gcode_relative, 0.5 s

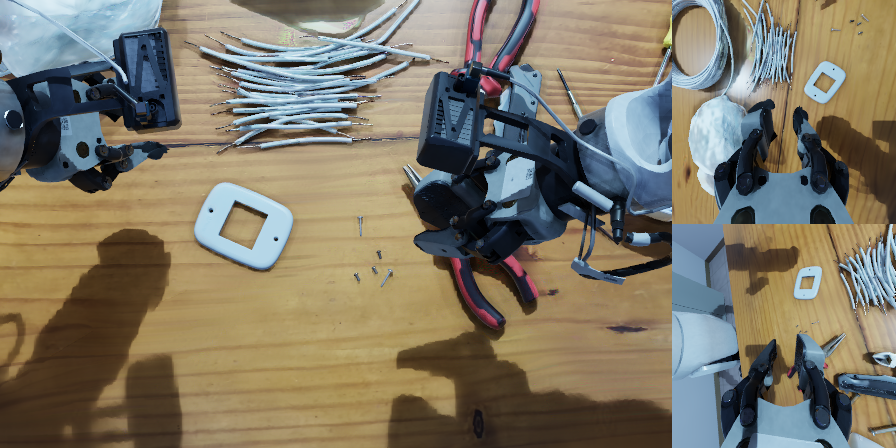R 353 -80 130, -12 77 -62, 87 -22 -44, 25. L 455 142 115, 20 -57 -79, -98 -10 -18, 24. Camera 216 2 902, 19 -1 -98, -7 -100 0

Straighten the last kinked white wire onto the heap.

T1 G91 G1 X0.0 Y0.0 Z0.0 A0.0 B0.0 C0.0 S25.0
T2 G91 G1 X-1.3 Y0.3 Z-0.4 A0.0 B0.1 C-0.1 S23.8
